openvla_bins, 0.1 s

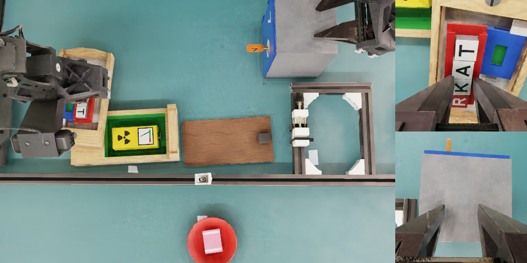R 201 -177 667, -61 13 78, 1 -99 16, 31. L -202 -63 742, 16 15 98, -99 4 15, 17. Camera 804, -1 -18 -98

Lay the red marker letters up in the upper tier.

128 128 128 128 128 128 114 129 128 130 128 128 127 0
